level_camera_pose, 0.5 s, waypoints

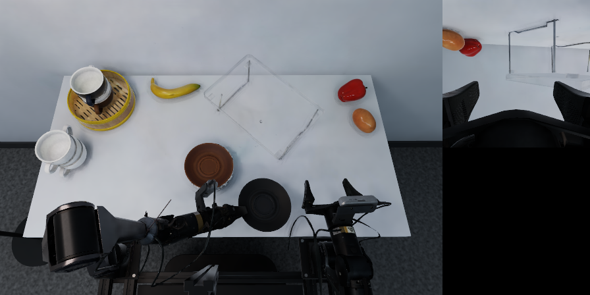R 291 737 186, -2 31 95, -100 4 -4, 100. L 57 781 120, 87 42 27, -39 91 -14, 3. Camera 881, 0 93 37, 100 0 0
R573684297498531595400504496100 L514695280587542527461591486003

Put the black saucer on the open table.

L514706279585546526456589486000
